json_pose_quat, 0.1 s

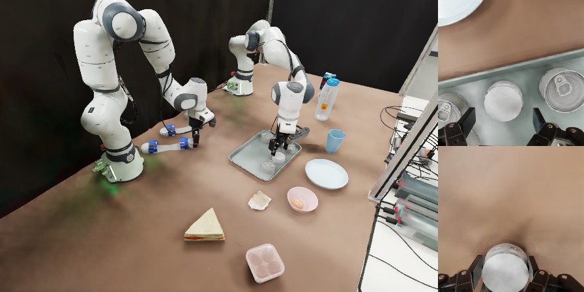R 124 -188 24, -8 -9 -99, 72 -70 0, 63. L 538 -25 54, -2 1 -100, -34 -94 0, 79. Camera 807 -897 801, -46 62 -64, 81 59 0
{"right": {"position": [0.124, -0.188, 0.024], "rotation": [0.025, 0.920, 0.388, -0.054], "gripper": 0.063}, "left": {"position": [0.538, -0.025, 0.054], "rotation": [0.002, -0.985, 0.172, 0.010], "gripper": 0.079}}

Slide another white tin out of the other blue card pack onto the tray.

{"right": {"position": [0.130, -0.178, 0.029], "rotation": [0.028, 0.918, 0.391, -0.062], "gripper": 0.022}, "left": {"position": [0.484, -0.021, 0.066], "rotation": [0.004, -0.989, 0.143, 0.026], "gripper": 0.087}}
